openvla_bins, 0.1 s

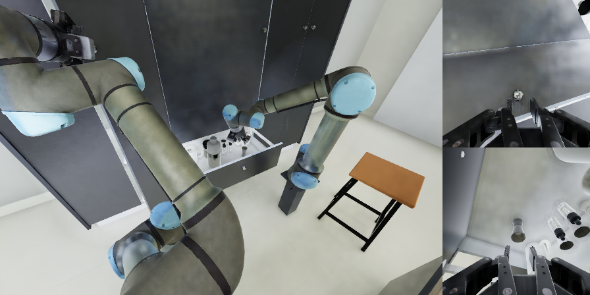R 134 -41 1112, 29 43 86, -81 -37 46, 35. L -385 -273 488, -18 -39 90, -14 92 37, 32. Camera 821, 0 -78 -63

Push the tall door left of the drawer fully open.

128 128 128 128 128 128 101 128 127 123 128 126 126 93
